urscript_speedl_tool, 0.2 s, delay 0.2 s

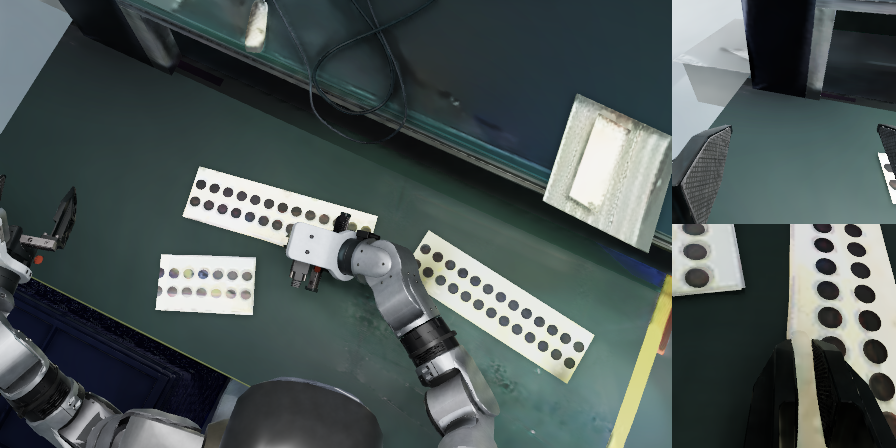R -63 948 195, -75 59 30, 26 -15 95, 9. L -355 777 227, 18 26 95, 98 -1 -18, 82. Camera 959, 0 97 23, 100 0 0

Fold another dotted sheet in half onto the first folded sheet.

speedl(in_tool([0.008, 0.002, -0.003, -0.01, 0.01, -0.02]), a=5) # right
rq_move(255) # right
speedl(in_tool([0.000, 0.000, 0.000, 0.00, 0.00, 0.00]), a=5) # left
rq_move(0) # left
